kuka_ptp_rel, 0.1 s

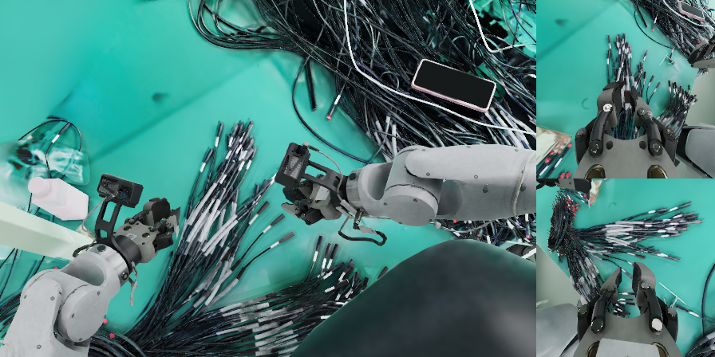R joints -57 -24 34 -126 -16 17 32, 358 -108 155, 45 57 -68, 56 -78 -29, 18. L joints 33 -42 -18 -92 11 -17 -27, 457 73 155, 29 -76 -58, -77 -55 33, 9. Camera 208 35 1018, 23 -15 -96, -56 -83 0

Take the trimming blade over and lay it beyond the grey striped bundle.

R: PTP_REL {A1 4.27, A2 -3.72, A3 -2.26, A4 0.30, A5 -3.66, A6 8.24, A7 8.85}
R: GRIP(18.3)
L: PTP_REL {A1 -1.73, A2 -1.85, A3 0.47, A4 1.48, A5 -0.53, A6 4.54, A7 -4.08}
L: GRIP(0.0)
